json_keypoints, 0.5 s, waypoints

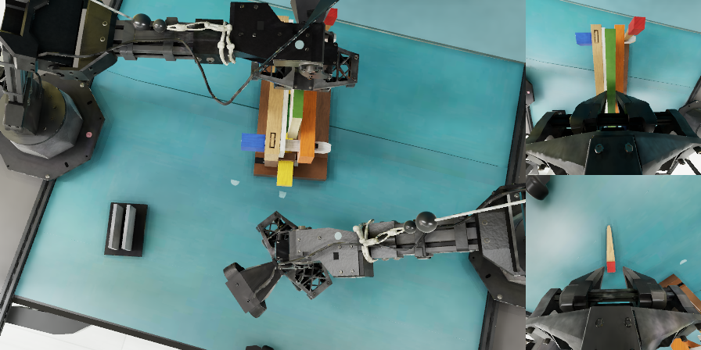R -124 -49 36, -1 4 -100, 61 79 3, 39. L 139 13 222, 25 6 -97, 19 -98 -2, 15. Camera -206 -21 979, 23 6 -97, 26 -97 0
{"right": {"points": [-123.2, -53.4, 156.0, -142.1, -71.9, 35.4, -106.3, -25.5, 36.9]}, "left": {"points": [109.0, 5.4, 338.0, 142.4, -4.3, 221.8, 135.8, 30.0, 222.3]}}

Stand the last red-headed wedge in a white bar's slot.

{"right": {"points": [-124.6, -57.2, 133.6, -141.8, -79.8, 13.3, -105.9, -32.5, 14.0]}, "left": {"points": [108.9, 5.3, 337.8, 141.0, 2.9, 221.7, 137.3, 22.5, 222.0]}}
